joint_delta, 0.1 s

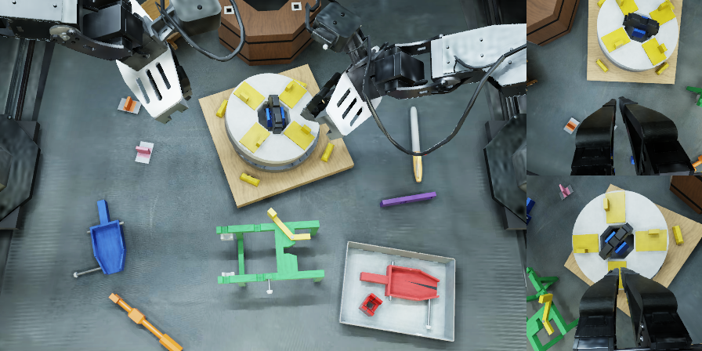R joints -8 -9 41 -11 17 42, 60 -69 124, 14 63 -76, 79 -54 -30, 1. L joints 7 -9 25 9 52 -24, 69 106 172, 17 -36 -92, -90 -44 1, 3. Camera -247 -8 722, 33 1 -94, 0 -100 0

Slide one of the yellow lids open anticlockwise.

R485476575416376496499 L514617369494602448499
